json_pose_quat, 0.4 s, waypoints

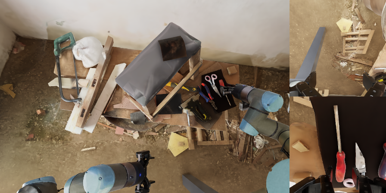R 654 -427 48, 50 19 -85, -26 96 6, 40. L 237 -10 205, -1 -53 -84, 100 -1 0, 87. Camera 337 20 977, 27 1 -96, 1 -100 0
{"right": {"position": [0.654, -0.427, 0.048], "rotation": [0.270, -0.118, 0.953, 0.064], "gripper": 0.040}, "left": {"position": [0.237, -0.010, 0.205], "rotation": [0.195, 0.681, 0.677, -0.199], "gripper": 0.087}}

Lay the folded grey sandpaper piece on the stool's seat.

{"right": {"position": [0.654, -0.427, 0.070], "rotation": [0.270, -0.119, 0.954, 0.062], "gripper": 0.087}, "left": {"rotation": [0.195, 0.682, 0.677, -0.199]}}
